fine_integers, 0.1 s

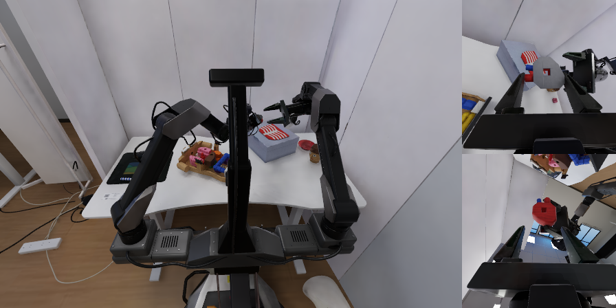R 424 -166 283, -1 98 -21, -94 -8 -33, 70. L 411 -102 261, 85 -46 -25, -18 -71 68, 69. Camera -367 25 673, 79 -2 -61, -3 -100 0
42376,-16587,28314,-15352,10735,8745,7000,41086,-10176,26091,20174,2898,12606,6879

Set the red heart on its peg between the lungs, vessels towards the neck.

42367,-16581,28346,-15353,10713,8736,7050,40933,-10317,27123,19894,2971,12638,5652
